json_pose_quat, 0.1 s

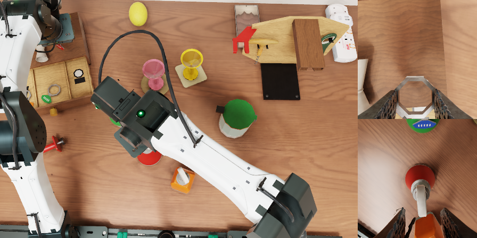R 241 65 181, 16 16 -97, 70 -71 0, 33. L 537 314 128, 41 9 -91, 22 -97 0, 36. Camera 47 -26 869, 32 1 -95, 3 -100 0
{"right": {"position": [0.241, 0.065, 0.181], "rotation": [0.044, -0.918, -0.379, -0.106], "gripper": 0.033}, "left": {"position": [0.537, 0.314, 0.128], "rotation": [0.022, -0.971, -0.110, -0.213], "gripper": 0.036}}

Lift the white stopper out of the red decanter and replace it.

{"right": {"position": [0.236, 0.060, 0.175], "rotation": [0.041, -0.916, -0.387, -0.095]}, "left": {"gripper": 0.000}}
